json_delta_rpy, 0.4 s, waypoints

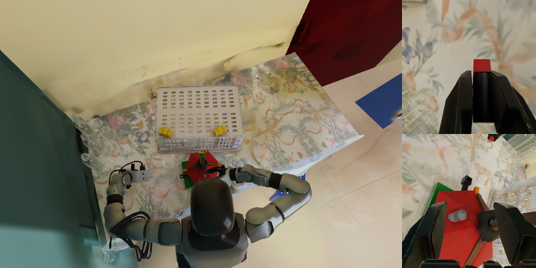R 216 -8 195, 12 82 -55, 77 28 58, 43. L 278 322 91, 40 -18 -90, -92 -4 -40, 15. Camera -43 47 1163, 43 -3 -90, -6 -100 0

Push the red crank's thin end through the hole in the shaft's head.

{"right": {"position": {"x": -0.1, "y": 0.3, "z": 0.1}, "rotation": {"roll": 0.0, "pitch": 0.2, "yaw": -0.1}}, "left": {"position": {"x": 0.7, "y": -128.7, "z": 33.0}, "rotation": {"roll": -30.1, "pitch": 6.7, "yaw": -3.1}, "grip": 0.00}}
